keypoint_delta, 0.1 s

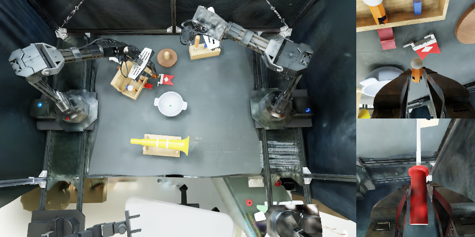R 178 808 518, 47 86 21, -15 -15 98, 21. L -107 972 418, 42 90 -11, 48 -12 87, 14. Camera 1058, 1 98 21, 100 -1 0

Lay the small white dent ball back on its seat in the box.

R502500553505494499511505457 L499507510464515490477509515
